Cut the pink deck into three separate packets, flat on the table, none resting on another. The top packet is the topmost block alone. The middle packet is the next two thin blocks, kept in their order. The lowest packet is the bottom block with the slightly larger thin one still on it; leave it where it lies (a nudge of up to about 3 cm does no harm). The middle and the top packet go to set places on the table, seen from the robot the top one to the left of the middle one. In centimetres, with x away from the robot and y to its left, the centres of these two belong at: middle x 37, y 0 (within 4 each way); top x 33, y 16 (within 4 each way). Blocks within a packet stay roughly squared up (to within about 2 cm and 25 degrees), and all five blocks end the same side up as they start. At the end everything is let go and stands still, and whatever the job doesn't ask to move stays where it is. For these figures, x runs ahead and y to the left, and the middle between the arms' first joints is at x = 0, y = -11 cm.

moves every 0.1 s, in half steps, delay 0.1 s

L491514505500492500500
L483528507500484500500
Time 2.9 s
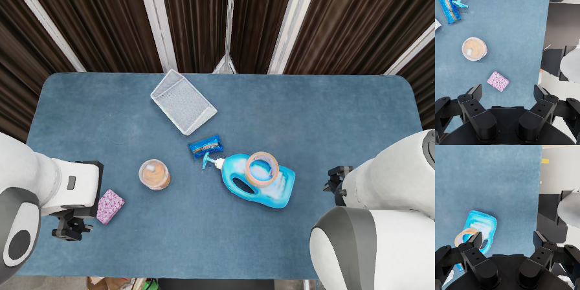C568 R556647273499600498499498400085e556561158 L428645276501600498504498400085e430560159

L461564518500464500500
L441598527500448500500
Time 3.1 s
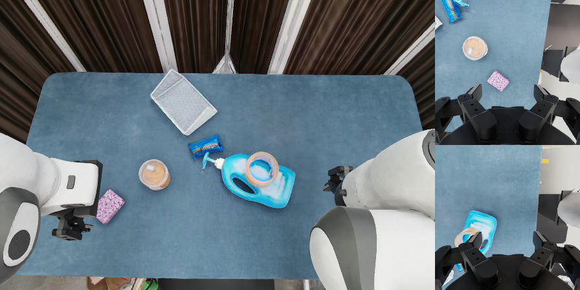C568 R556647273499600498499498400085e556561158 L427646277501600500510500400085e431560160

L424634535498432500500
L417656538496420499500
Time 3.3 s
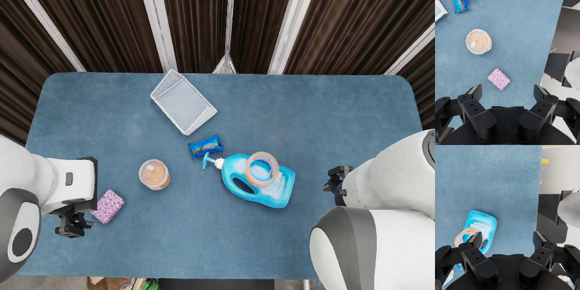C568 R556647273499600498499498400085e556561158 L422653279501600502525501403085e432559164

L419670538494414499500
L426674537494412499500
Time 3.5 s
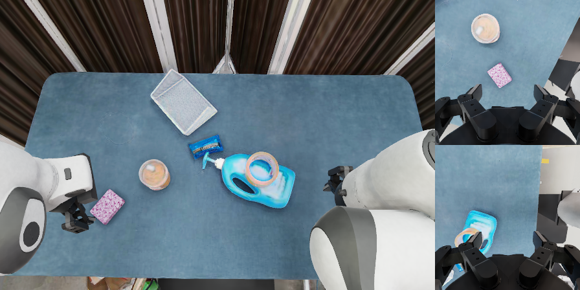C568 R556647273499600498499498400085e556561158 L416664282500600502545502411085e433556172

L440676533494418499500
L453676527496424499500
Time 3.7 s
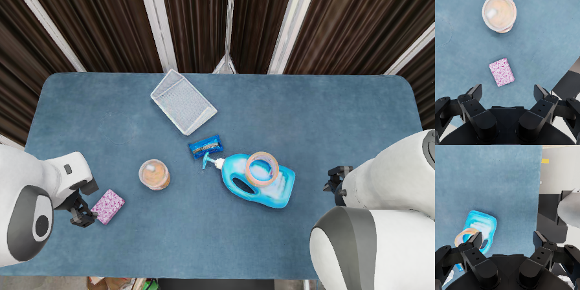C568 R556647273499600498499498400085e556561158 L410676284500600502563501422085e432554184

L471660520496442499500
L486644512496456499500
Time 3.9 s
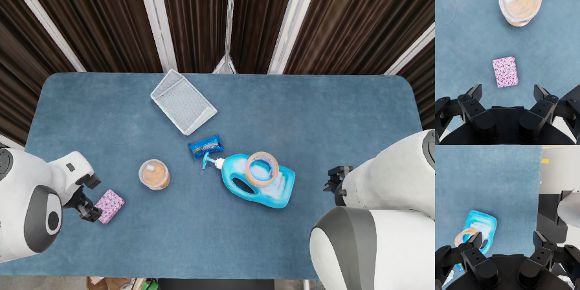C568 R556647273499600498499498400085e556561158 L407690286500600502577501436085e429553199

L495612505496474497500
L499584504496484497500
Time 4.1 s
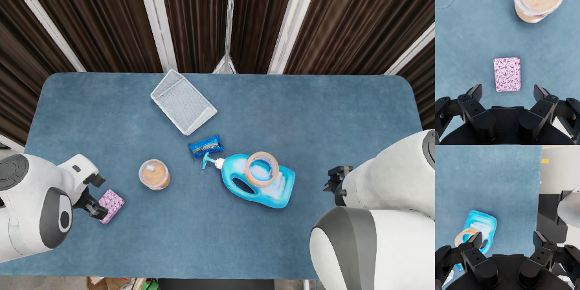C568 R556647273499600498499498400085e556561158 L407697286500600501580501440085e427554206

L499550504498490498500
L499526508500492500500
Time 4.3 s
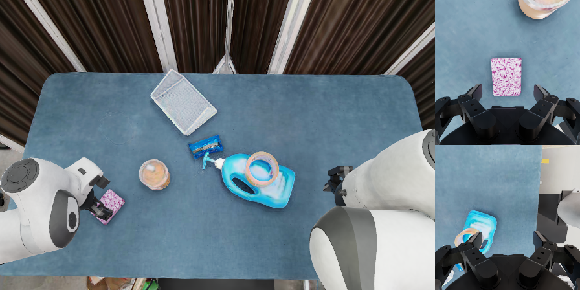C568 R556647273499600498499498400085e556561158 L407702286500600500581500441085e426555211

L499512508
L501508508
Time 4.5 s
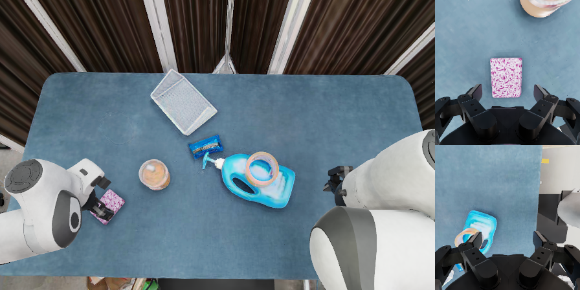C568 R556647273499600498499498400085e556561158 L407702286500600500581500442085e426555212

L499508506
L499510504
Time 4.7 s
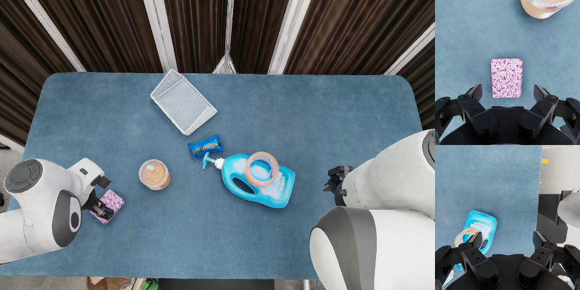C568 R556647273499600498499498400085e556561158 L407702286500600500582500442085e426555212

L499510504
L500510502
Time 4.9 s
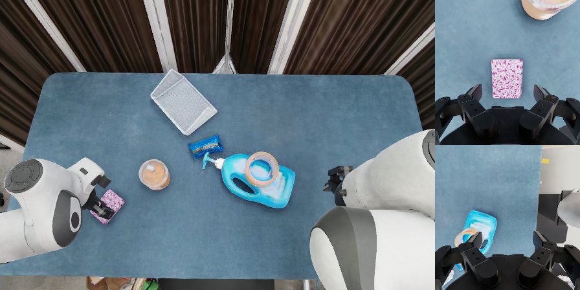C568 R556647273499600498499498400085e556561158 L407702286500600501582501443085e426555212

L500508502
L500506502
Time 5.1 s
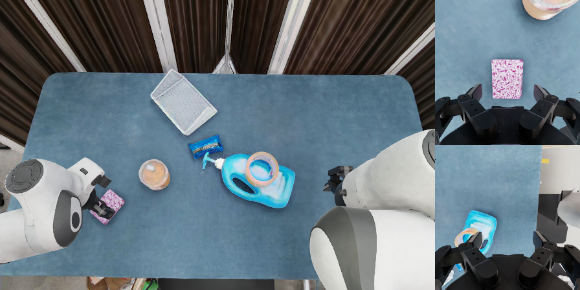C568 R556647273499600498499498400085e556561158 L407703287500600500583500444085e425555213

hold
hold
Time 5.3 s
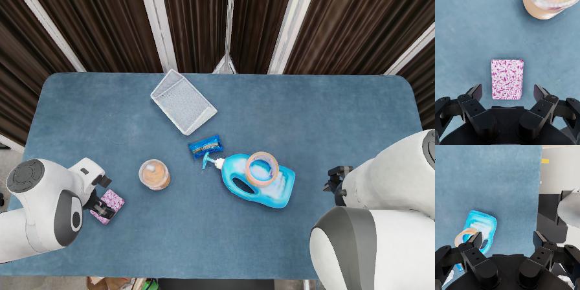C568 R556647273499600498499498400085e556561158 L407703287500600500583500444085e425555214

hold
hold
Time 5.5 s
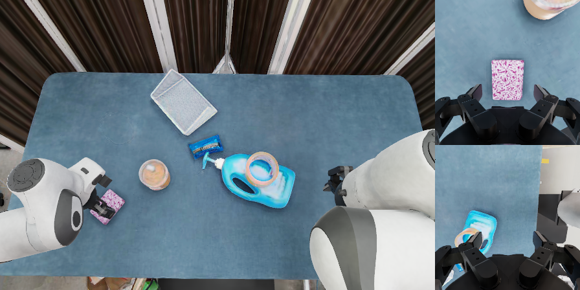C568 R556647273499600498499498400085e556561158 L407703287500600500583500444085e425555214

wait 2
L498516500
L498532500
L498546500
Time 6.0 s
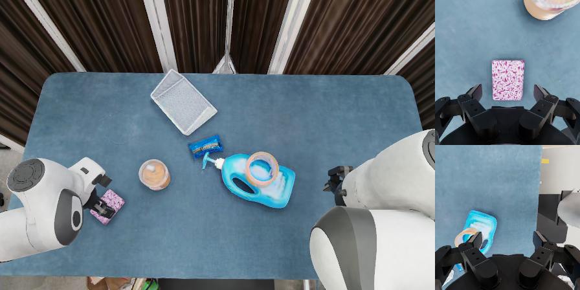C568 R556647273499600498499498400085e556561158 L407704287500600501583501444085e425556215

L496554497
L496550497
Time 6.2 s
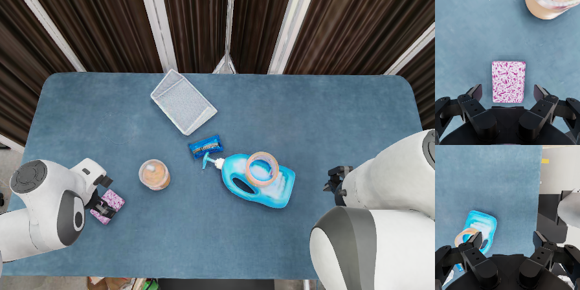C568 R556647273499600498499498400085e556561158 L407708287500600501583501444085e424557219

L496542499
L496530501
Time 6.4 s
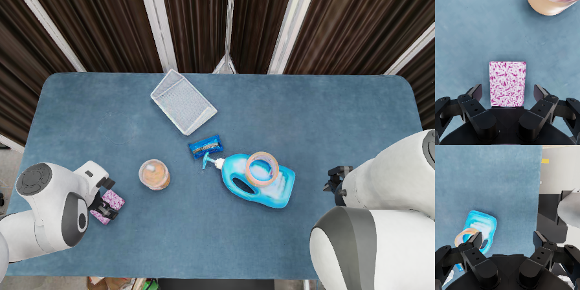C568 R556647273499600498499498400085e556561158 L407711287500600500583500444085e423558222

L495520503
L495512503
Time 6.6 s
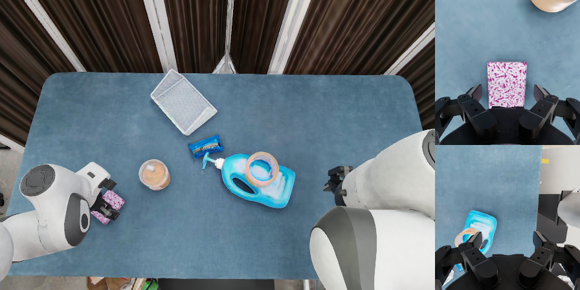C568 R556647273499600498499498400085e556561158 L407713287500600500583500444085e423559224

L495508503
L496506501
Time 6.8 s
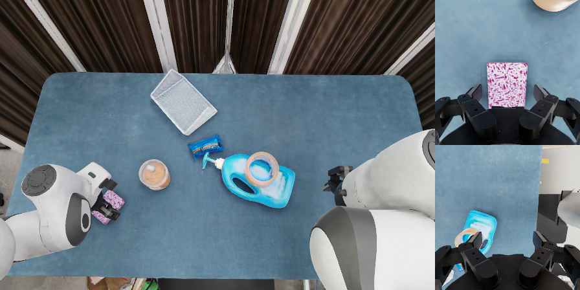C568 R556647273499600498499498400085e556561158 L407713287500600500583500444085e422559225

L496504501
L496502501
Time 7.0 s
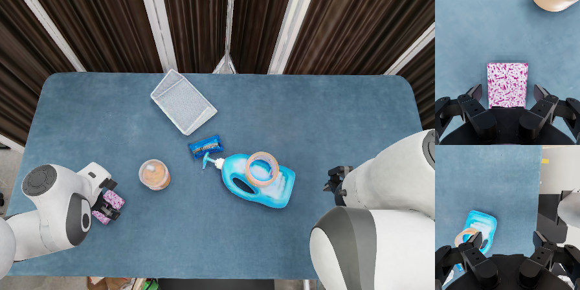C568 R556647273499600498499498400085e556561158 L407713287500600500583500444085e422559225

L496502501
L496502501
L496502501
L496502499
L496502499
hold
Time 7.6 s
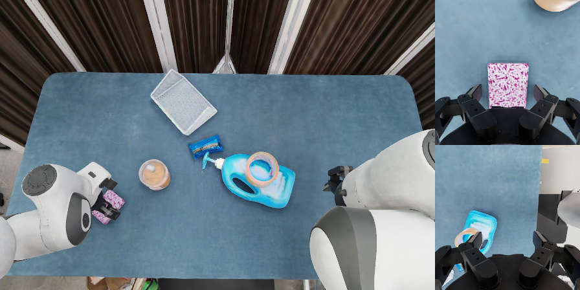C568 R556647273499600498499498400085e556561158 L407714287500600500583500444085e422559225

hold
hold
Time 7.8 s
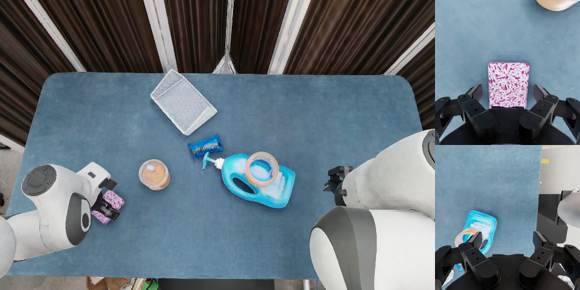C568 R556647273499600498499498400085e556561158 L406714287500600500583500444085e422559225

hold
hold
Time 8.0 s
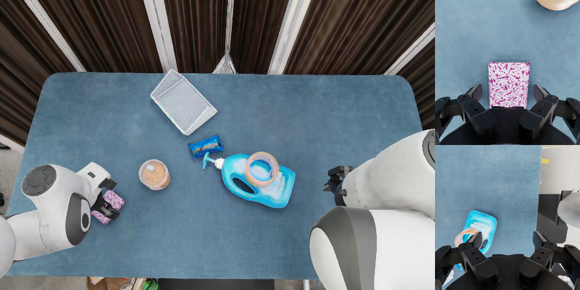C568 R556647273499600498499498400085e556561158 L406714287500600500583500444085e422559225

L500500500500502500468
L500500500500502500468
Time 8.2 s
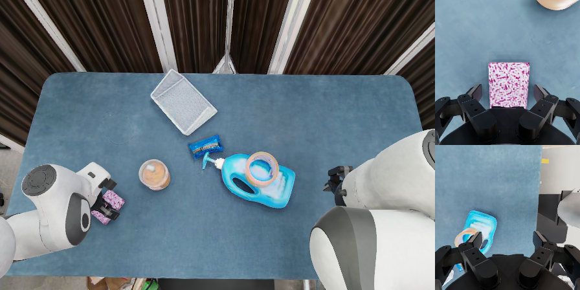C568 R556647273499600498499498400085e556561158 L406714287500600500583500443082e422559225

L502500500500502500471
L500500500500500500486
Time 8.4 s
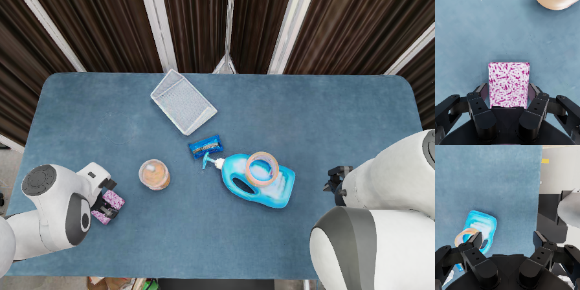C568 R556647273499600498499498400085e556561158 L406714287500600500582500443059e422559225

L500500500500500500494
L500500500500500500494
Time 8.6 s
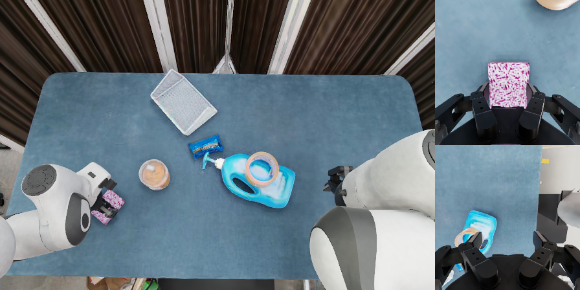C568 R556647273499600498499498400085e556561158 L406713287500600500582500443059e422559225

L500500500500500500494
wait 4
L502480498
L502462498
L516434488
L532408477
L543408468
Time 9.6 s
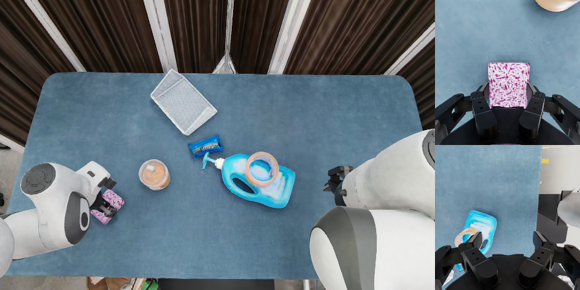C568 R556647273499600498499498400085e556561158 L407711287500600499582500443059e423558222

L551418459
L543444458
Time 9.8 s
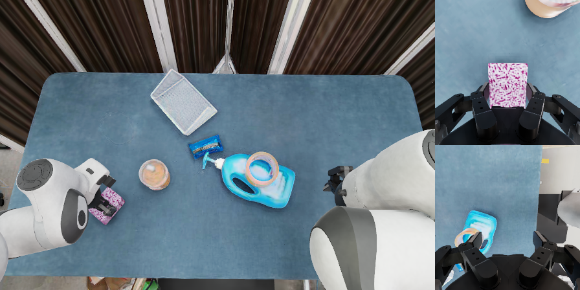C568 R556647273499600498499498400085e556561158 L409705287500600500582500442059e425556216

L532464460
L521478467
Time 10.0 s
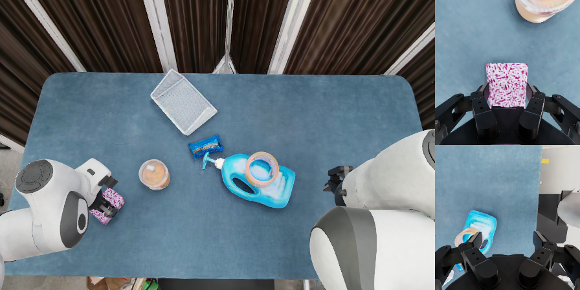C568 R556647273499600498499498400085e556561158 L411703286499600501582501442059e426555212

L514484474
L513484480
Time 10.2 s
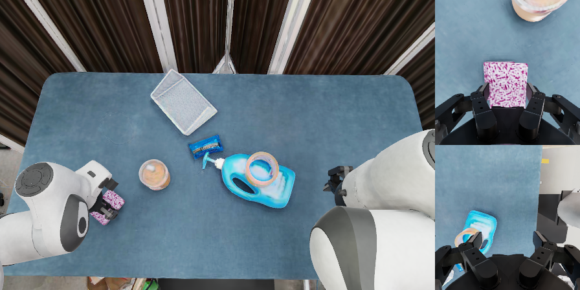C568 R556647273499600498499498400085e556561158 L411703285499600500582501442059e427555211

L513484482
L513482484
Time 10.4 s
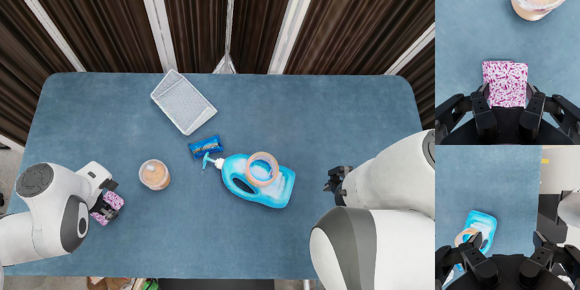C568 R556647273499600498499498400085e556561158 L412703284499600500582500443059e427554211

L510482489
L507486493
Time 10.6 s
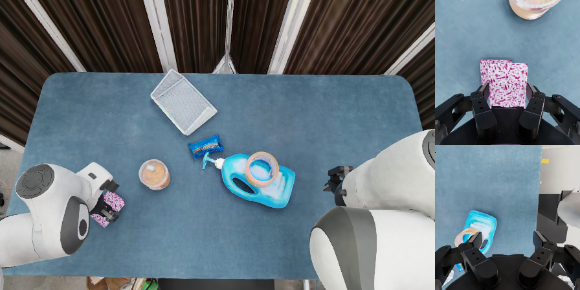C568 R556647273499600498499498400085e556561158 L412702283499600500582500443059e427554209

L502492498
hold
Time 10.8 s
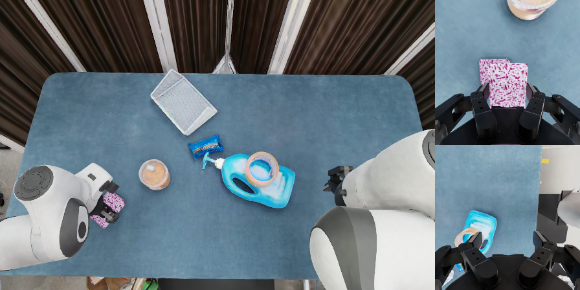C568 R556647273499600498499498400085e556561158 L413700282499600500582501443059e428554207

L500504502
L499506504
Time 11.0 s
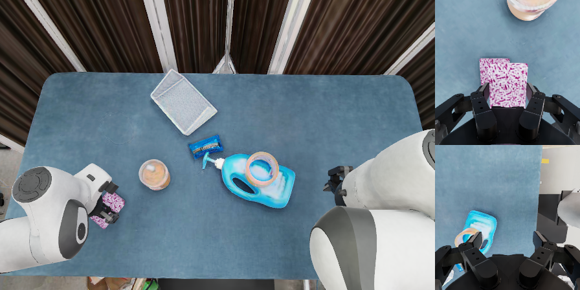C568 R556647273499600498499498400085e556561158 L413700282500600501583501444059e428553206

L499506504
L499506504
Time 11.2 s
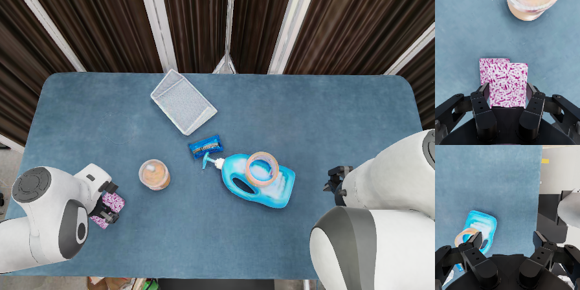C568 R556647273499600498499498400085e556561158 L413700282500600501583501444059e428553206

L499506504
L499506504
L499506504
L499506504
L499506504
L515508492
L533508481
L565520457
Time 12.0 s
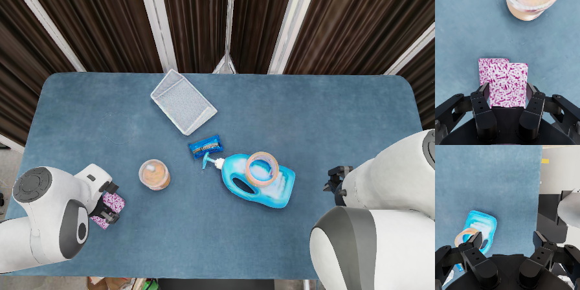C568 R556647273499600498499498400085e556561158 L414701282500600500582500443059e428553206

L591532435
L584548438
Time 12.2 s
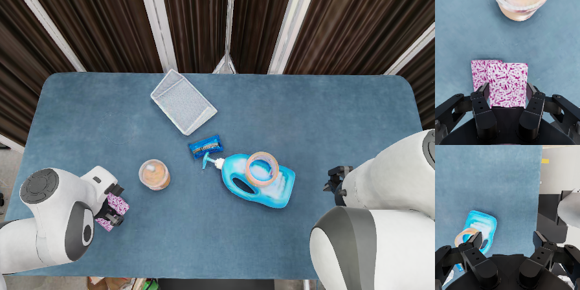C568 R556647273499600498499498400085e556561158 L420703278501600499581499442059e429554206

L565560447
L533560469
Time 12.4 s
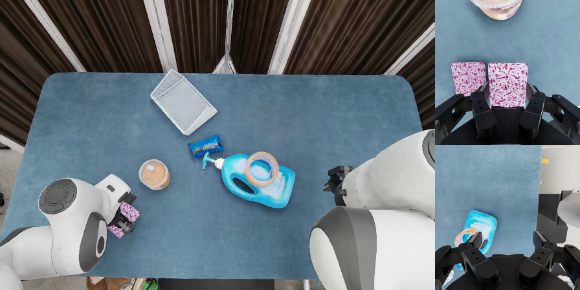C568 R556647273499600498499498400085e556561158 L427706274500600499581499441059e430554207

L512558486
L503550496
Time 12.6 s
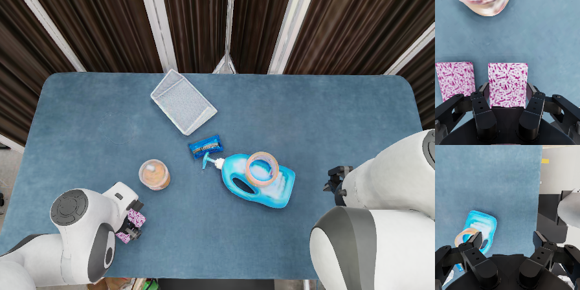C568 R556647273499600498499498400085e556561158 L428711271500600500582500442059e430555212

L500542502
L495530505
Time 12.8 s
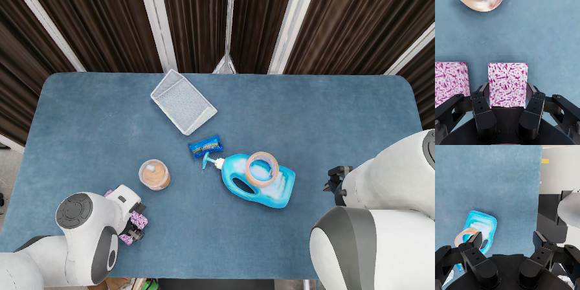C568 R556647273499600498499498400085e556561158 L429714271500600499582499442059e430555216

L493522509
L492514511
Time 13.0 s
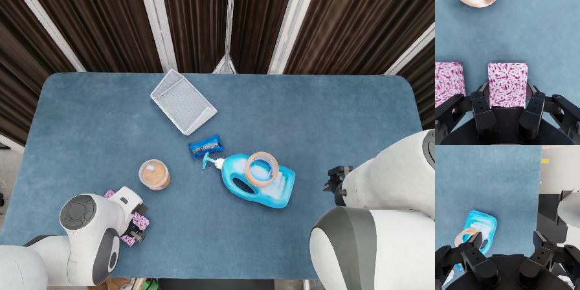C568 R556647273499600498499498400085e556561158 L429715270500600499582499442059e429556218

L493510509
L495506509
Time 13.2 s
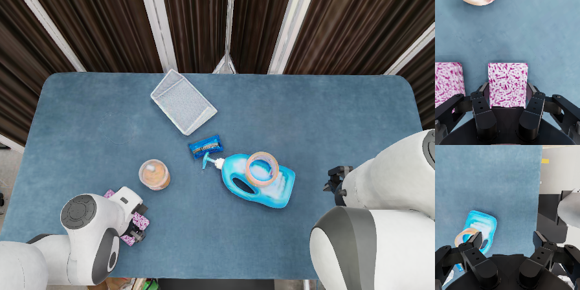C568 R556647273499600498499498400085e556561158 L429716271500600499582499443059e429557220

L497504508
L497504508
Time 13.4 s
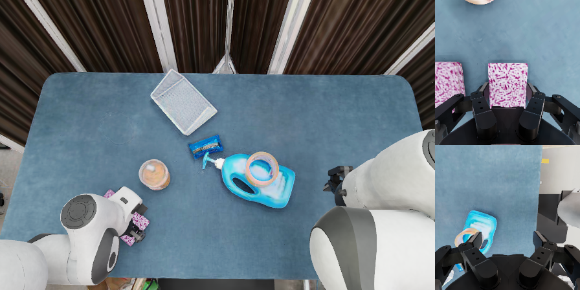C568 R556647273499600498499498400085e556561158 L428716271500600499582499443059e428557220

L497502510
L497504508
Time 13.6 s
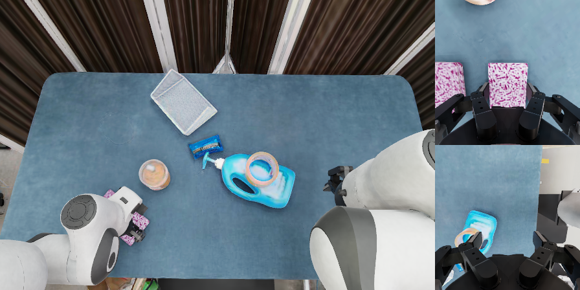C568 R556647273499600498499498400085e556561158 L428716271500600500582500443059e428557220

L499504504
hold
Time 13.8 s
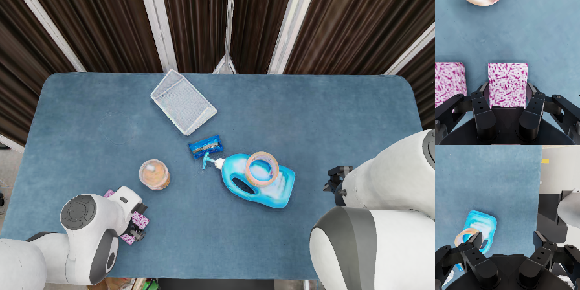C568 R556647273499600498499498400085e556561158 L428717272500600500583500444059e428557221

hold
hold
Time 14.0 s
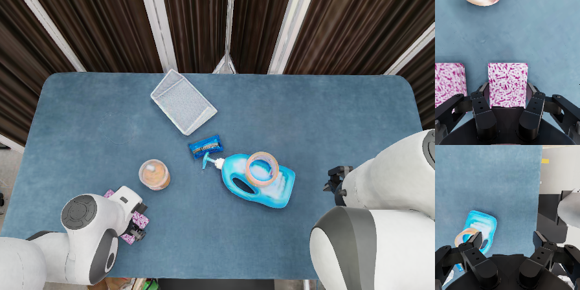C568 R556647273499600498499498400085e556561158 L428717272500600500583500443059e428557221

hold
L500498500500500500525
